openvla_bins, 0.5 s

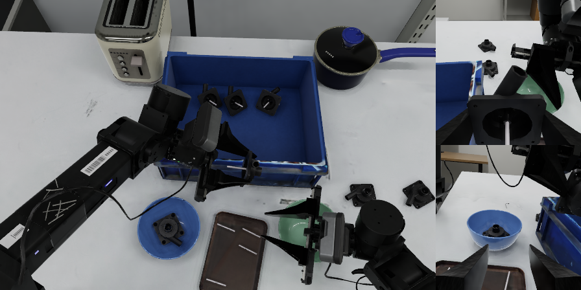R 94 148 634, -96 -12 24, 20 -92 34, 39. L 51 43 633, 91 31 26, -15 86 -49, 54. Camera 776, 0 -44 -90

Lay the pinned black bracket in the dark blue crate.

116 158 135 115 160 118 80 151 93 150 118 93 116 37
